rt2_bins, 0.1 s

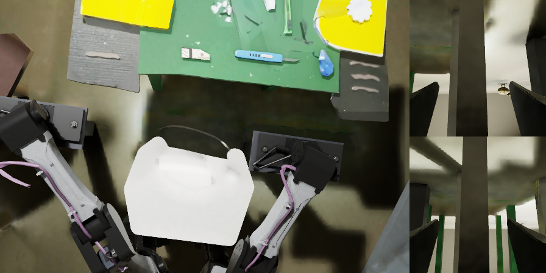R -247 -177 136, 45 7 -89, -17 98 -1, 84. L -242 47 208, 41 8 -91, -17 99 1, 87. Camera -1 2 1374, 2 -9 -100, 13 -99 9

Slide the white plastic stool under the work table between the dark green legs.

0 128 128 128 128 128 128 8 128 128 128 128 128 128 0
